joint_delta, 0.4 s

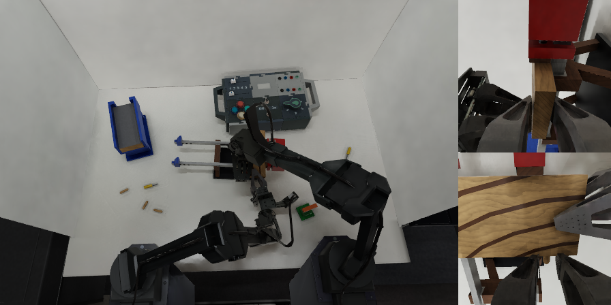R joints 41 21 11 -1 58 138, 308 -13 121, -1 0 -100, -100 7 1, 16. L joints -79 49 15 -88 -90 115, 289 -56 108, 98 19 0, 0 1 -100, 16. Camera -20 32 1017, 39 -1 -92, -4 -100 -1

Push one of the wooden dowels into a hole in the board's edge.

R517443497466521462541 L500500500500500500484
